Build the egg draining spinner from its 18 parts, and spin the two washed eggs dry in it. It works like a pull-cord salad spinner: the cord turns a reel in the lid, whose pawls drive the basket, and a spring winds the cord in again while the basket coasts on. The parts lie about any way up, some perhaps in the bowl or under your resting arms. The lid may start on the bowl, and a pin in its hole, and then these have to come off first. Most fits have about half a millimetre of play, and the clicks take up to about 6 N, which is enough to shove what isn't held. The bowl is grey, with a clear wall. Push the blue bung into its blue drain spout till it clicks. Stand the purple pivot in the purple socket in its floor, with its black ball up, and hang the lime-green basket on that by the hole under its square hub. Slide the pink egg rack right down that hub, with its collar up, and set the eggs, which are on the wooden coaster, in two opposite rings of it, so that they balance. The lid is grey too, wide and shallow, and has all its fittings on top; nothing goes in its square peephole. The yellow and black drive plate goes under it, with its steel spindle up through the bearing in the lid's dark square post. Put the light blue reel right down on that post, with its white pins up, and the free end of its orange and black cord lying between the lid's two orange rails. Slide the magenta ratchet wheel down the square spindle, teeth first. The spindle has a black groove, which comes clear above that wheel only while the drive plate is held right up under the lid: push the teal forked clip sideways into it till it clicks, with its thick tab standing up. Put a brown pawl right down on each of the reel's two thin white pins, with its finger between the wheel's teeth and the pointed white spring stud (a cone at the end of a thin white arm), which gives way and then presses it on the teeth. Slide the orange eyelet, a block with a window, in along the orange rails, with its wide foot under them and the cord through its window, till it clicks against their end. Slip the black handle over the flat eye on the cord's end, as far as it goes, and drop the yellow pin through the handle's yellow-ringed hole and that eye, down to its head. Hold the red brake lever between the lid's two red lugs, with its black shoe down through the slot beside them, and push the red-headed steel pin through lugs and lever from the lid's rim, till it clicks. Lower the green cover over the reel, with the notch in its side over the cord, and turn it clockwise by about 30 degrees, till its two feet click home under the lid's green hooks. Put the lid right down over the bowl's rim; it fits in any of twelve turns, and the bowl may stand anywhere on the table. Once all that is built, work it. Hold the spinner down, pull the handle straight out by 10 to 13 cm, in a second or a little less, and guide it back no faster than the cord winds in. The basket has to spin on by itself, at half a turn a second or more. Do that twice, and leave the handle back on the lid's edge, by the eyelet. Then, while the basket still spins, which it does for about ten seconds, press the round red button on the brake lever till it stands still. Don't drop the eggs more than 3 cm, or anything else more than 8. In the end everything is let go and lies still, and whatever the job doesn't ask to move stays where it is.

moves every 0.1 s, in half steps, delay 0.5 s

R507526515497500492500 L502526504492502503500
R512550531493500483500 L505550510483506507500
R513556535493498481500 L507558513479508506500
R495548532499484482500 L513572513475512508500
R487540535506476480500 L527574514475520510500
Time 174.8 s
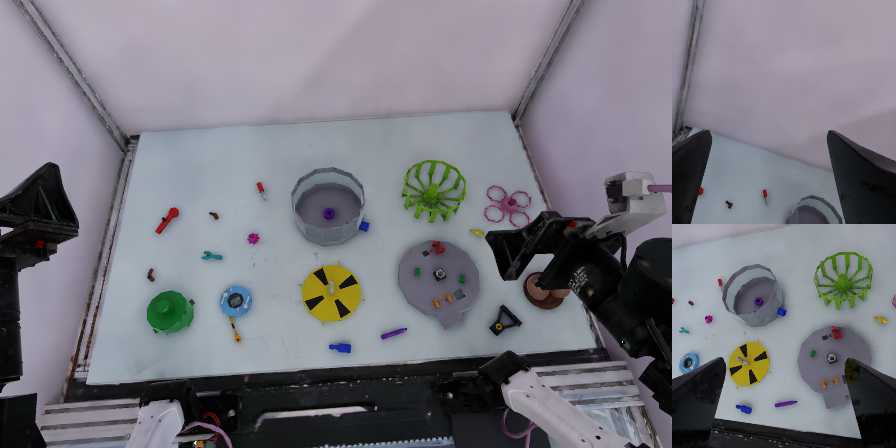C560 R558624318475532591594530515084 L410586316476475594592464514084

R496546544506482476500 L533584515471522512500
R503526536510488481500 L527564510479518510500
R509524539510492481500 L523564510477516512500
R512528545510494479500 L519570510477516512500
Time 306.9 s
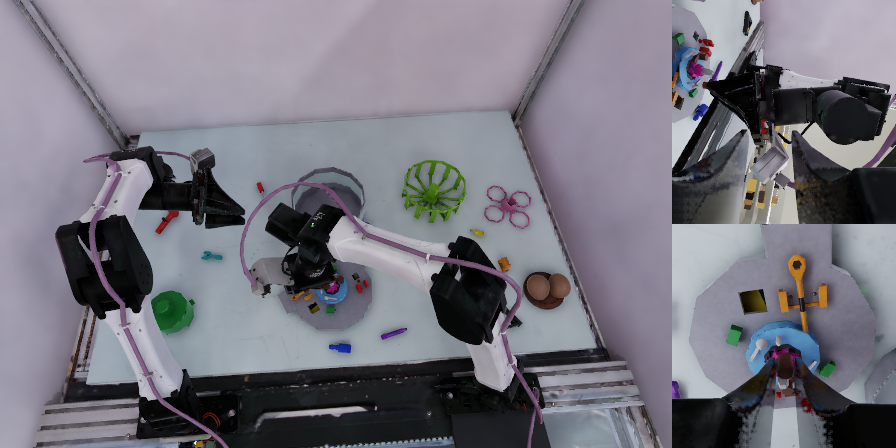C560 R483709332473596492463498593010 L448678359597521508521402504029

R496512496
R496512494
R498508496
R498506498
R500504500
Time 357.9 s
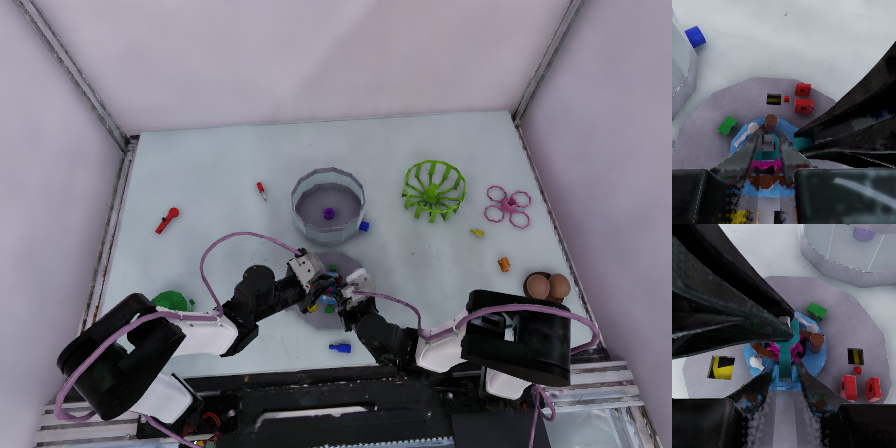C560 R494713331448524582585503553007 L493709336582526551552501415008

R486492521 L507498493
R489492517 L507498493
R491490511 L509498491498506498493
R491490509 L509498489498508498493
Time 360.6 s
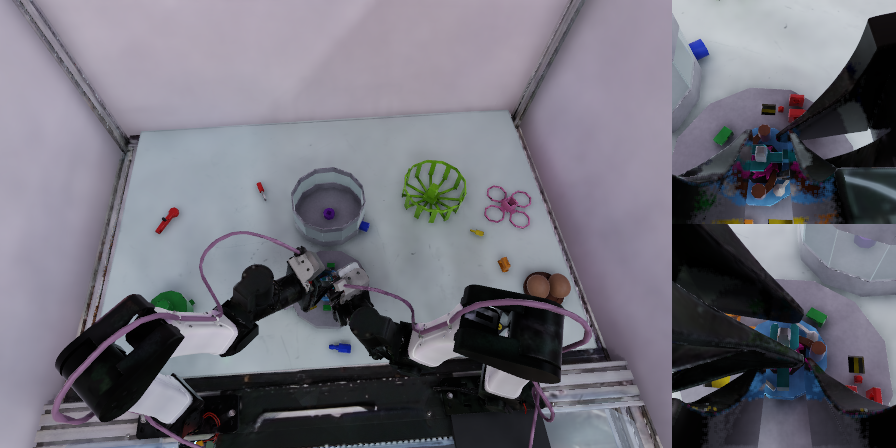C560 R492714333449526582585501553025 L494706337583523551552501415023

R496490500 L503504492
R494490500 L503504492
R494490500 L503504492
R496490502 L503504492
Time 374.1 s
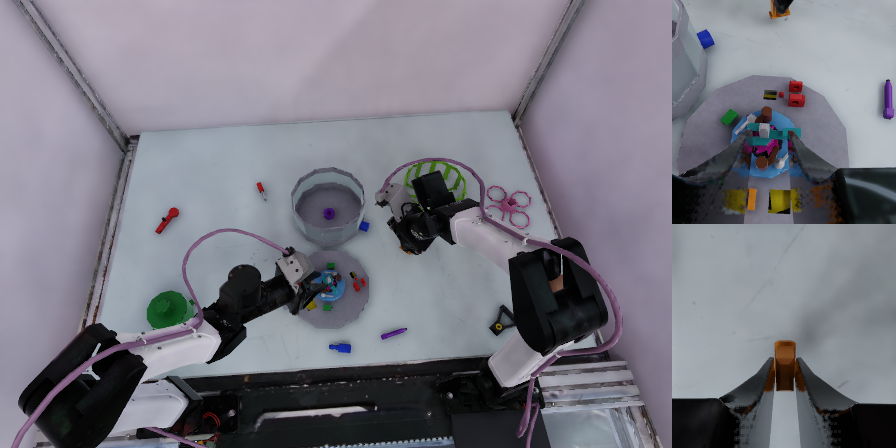C560 R533719362461587531562500578011 L489703334582526551552500415023

R459484511500482502490
R467484509500486502490
R476484504500488502490
R480488502500490502490
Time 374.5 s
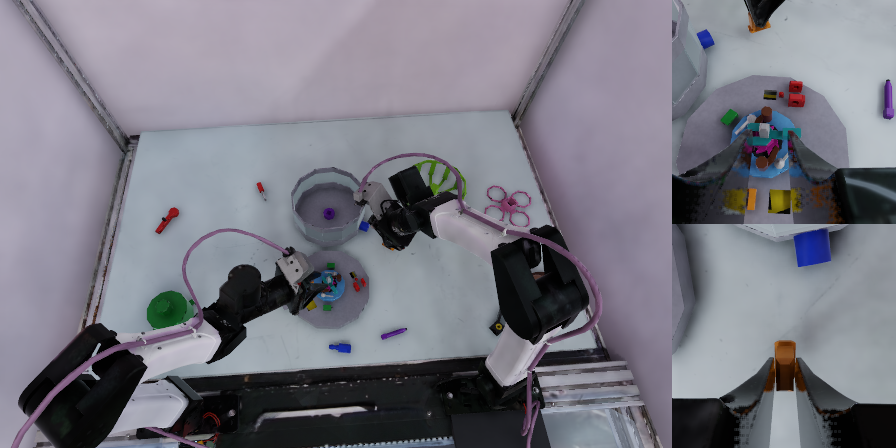C560 R523719364459587528555499584011 L489703334582526551552500415023

R482492505500490502490
R479494508500490502490
R477496510502488502490
R477492510502490504490
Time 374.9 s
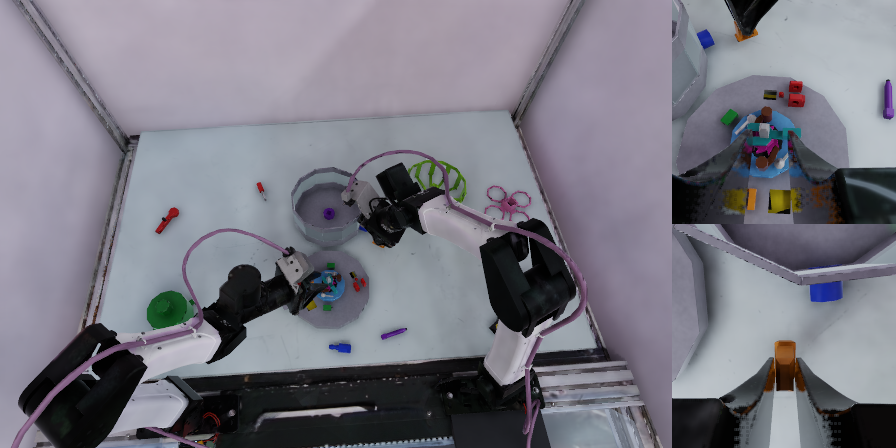C560 R518719365457587526550498587011 L489703334582526551552500415023

R481488511504490504490
R483482513504492504490
R485480513504492506490
R485480513504494506490
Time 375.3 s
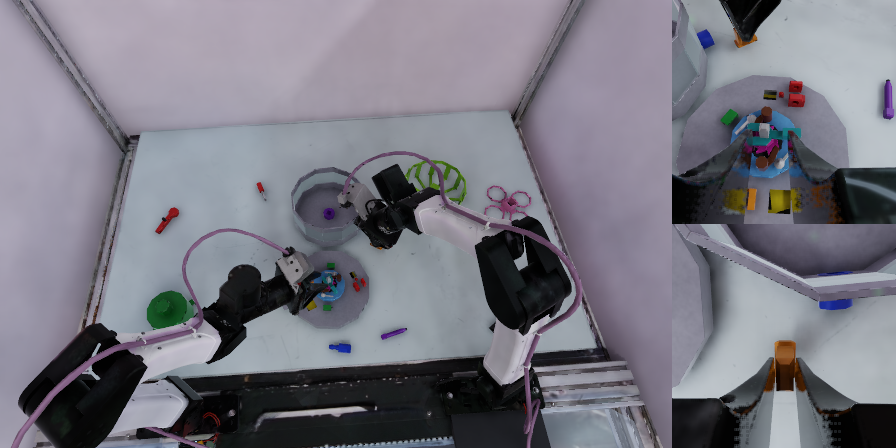C560 R517721364458587524548499588011 L489703334582526551552500415023

R485480513504494506490
R487480513504494504490
R489482511504494504490
R494490505
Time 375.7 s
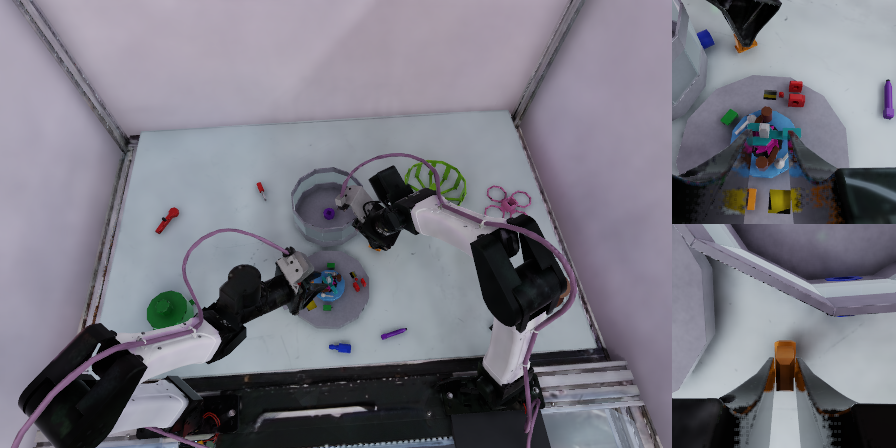C560 R516722364458588523546499589011 L489703334582526551552500415023

hold
R502502494
R504502496
R504502498
hold
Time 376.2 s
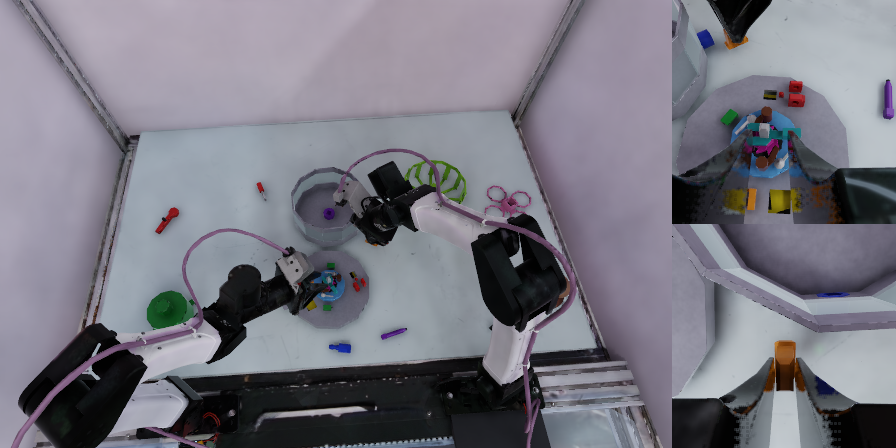C560 R514719366455586524545498590011 L489703334582526551552500415023

hold
hold
R502506500
R502512500
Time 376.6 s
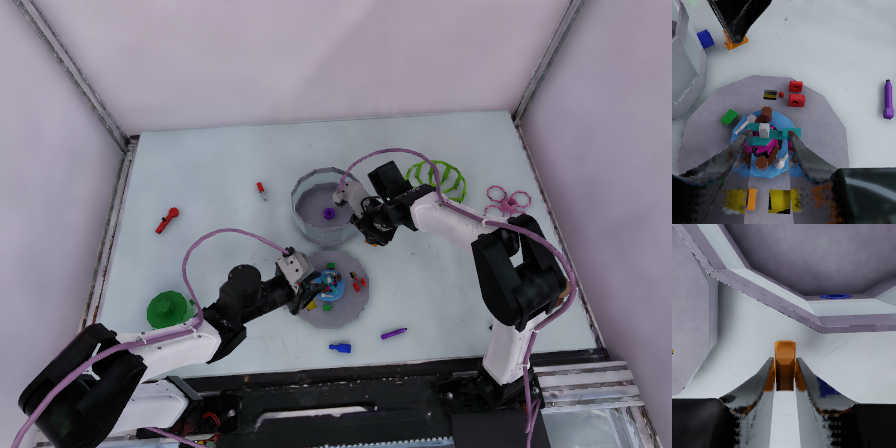C560 R514719366455586523543499590011 L489703334582526551552500415023

R502514502
R502520502
R502522502
R500520502
R500520502
R502520500
R502522498
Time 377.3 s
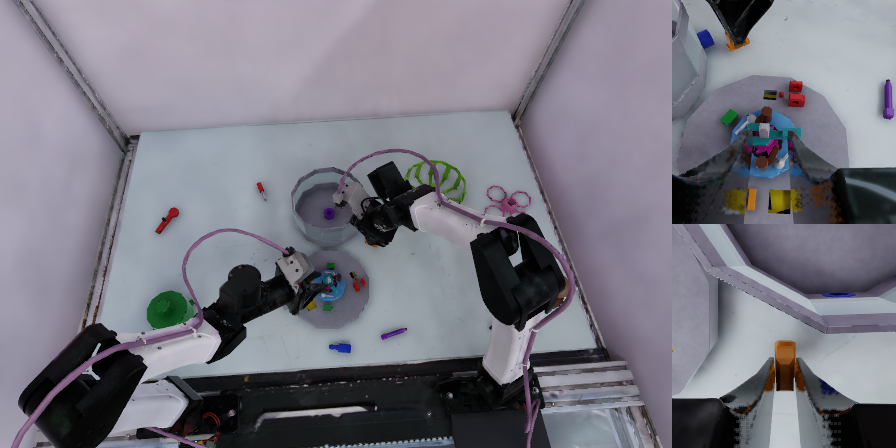C560 R514720365455587522543499590011 L489703334582526551552500415023

R504524496
R504524496
R504524496
R504520496
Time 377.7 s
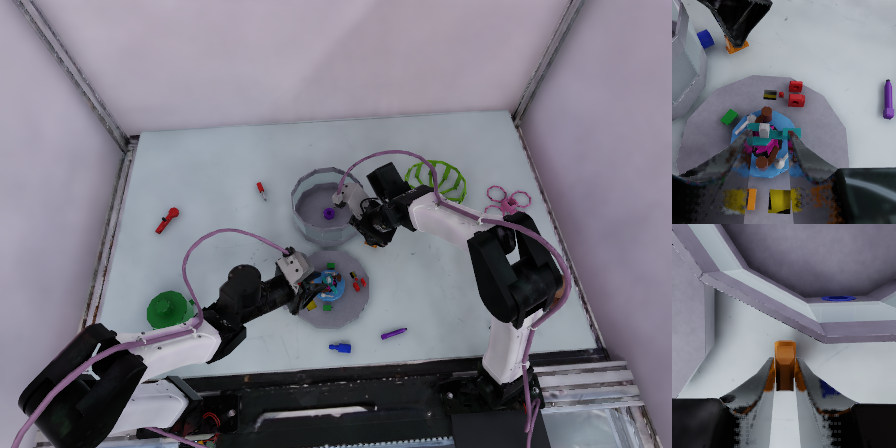C560 R514721366455586522543499590011 L489703334582526551552500415023

R504518496
R504516496
R504514496
R504516494
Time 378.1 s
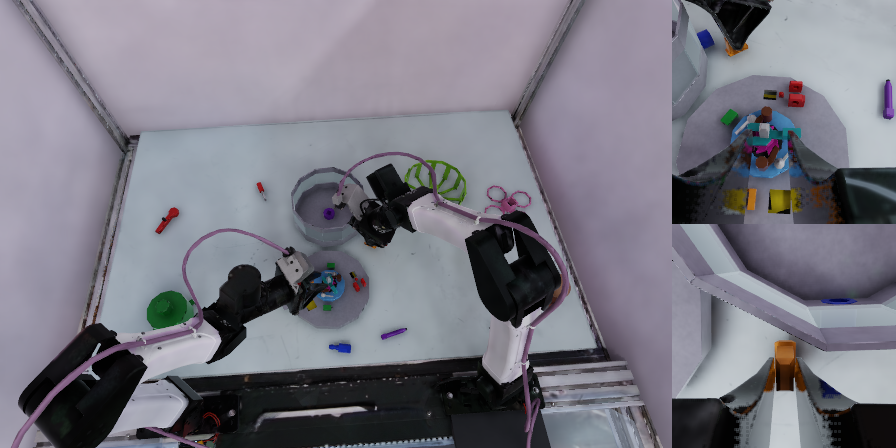C560 R514723366455586522543499590011 L489703334582526551552500415023

R504512494
R502506498
R500500500
hold
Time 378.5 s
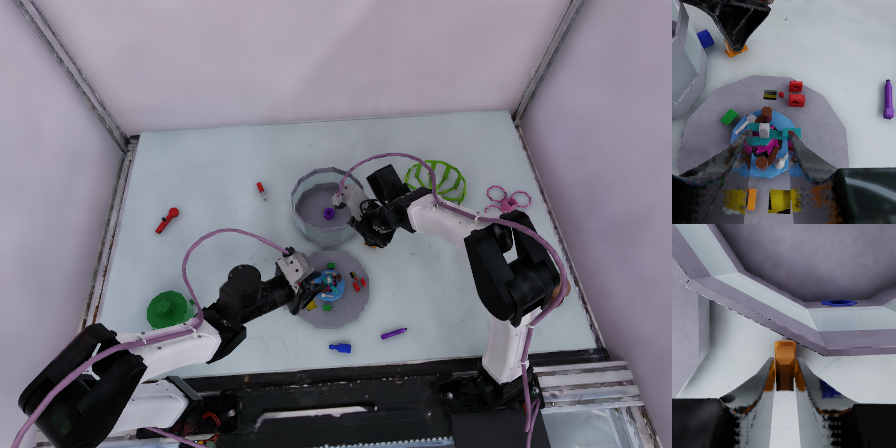C560 R514723366455586523543499590011 L489703334582526551552500415023

R500498500
R500496500
R502494498
R502494498
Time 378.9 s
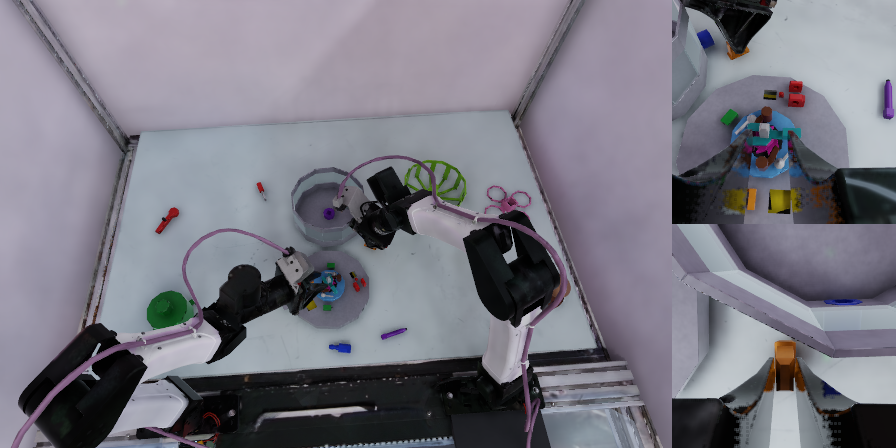C560 R514724366455586523543499590011 L489703334582526551552500415023

R500494498500500500531
R502494500500500500531
R502494498500500500528
R500496498
R502496498
R502496500
R502496500
R500496498
R502496498
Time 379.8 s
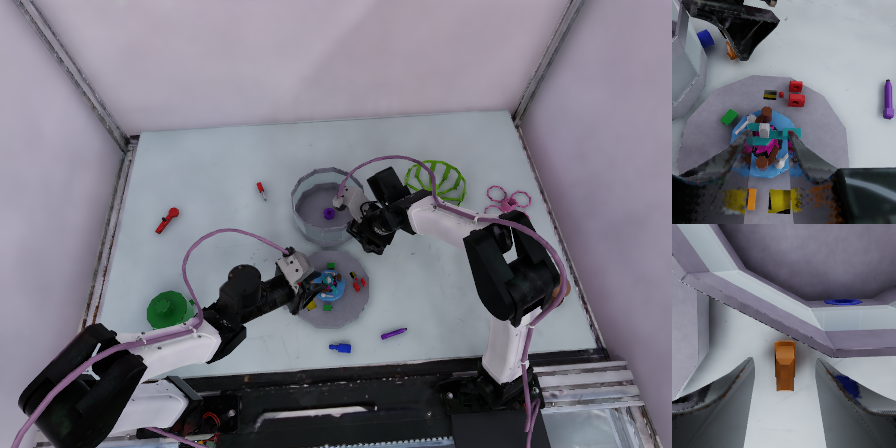C560 R514724366455586523543499590041 L489703334582526551552500415023

R502496498
R500496500
R500496498
R500496500
R500496500
R500496500
R500496500
R500494502
R500494502
R500494502
R500494502
R498494504
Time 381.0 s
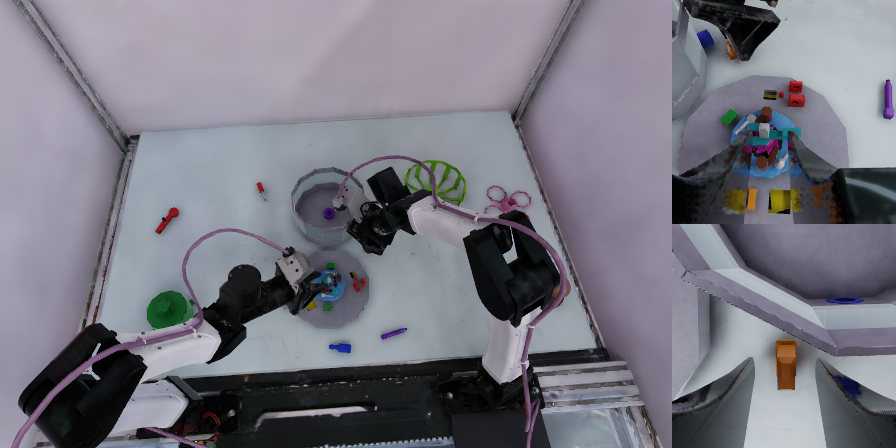C560 R514725366455586522543499590041 L489703334582526551552500415023

R498494502
R498496502
R500496502
R500496502
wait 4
R504492502
R510482501
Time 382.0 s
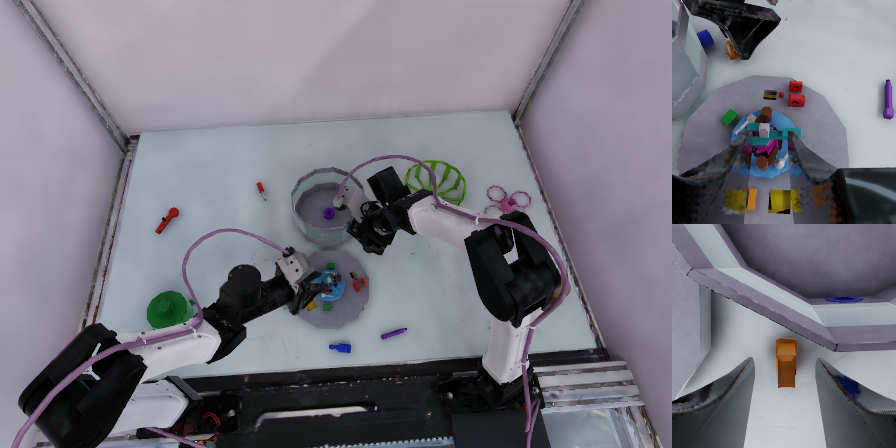C560 R514724366455586523543499590041 L489703334582526551552500415023

R514464499
R514448495
R527436492500508500500
R539432491500516502500
R558438483498528500500
R572446476496538500500
R567472471492536497500
